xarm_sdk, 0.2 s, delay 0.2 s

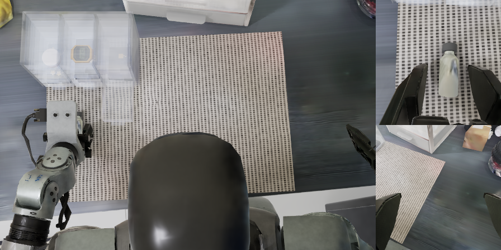R 174 -273 242, 74 35 -58, 40 -91 -4, 82. L 226 210 20, 59 -4 -80, -7 -100 0, 41. Camera 30 13 1043, 18 -1 -98, -6 -100 0
right.set_servo_cartesian([173.8, -272.9, 242.1, -176.2, -54.6, 20.7])
right.set_gripper_position(850)
left.set_servo_cartesian([225.7, 210.3, 20.0, 179.7, -36.5, -3.7])
left.set_gripper_position(425)

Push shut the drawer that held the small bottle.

right.set_servo_cartesian([173.8, -273.0, 242.1, -176.3, -54.6, 20.8])
left.set_servo_cartesian([198.5, 194.2, 58.5, 179.5, -41.8, -3.6])
left.set_gripper_position(436)
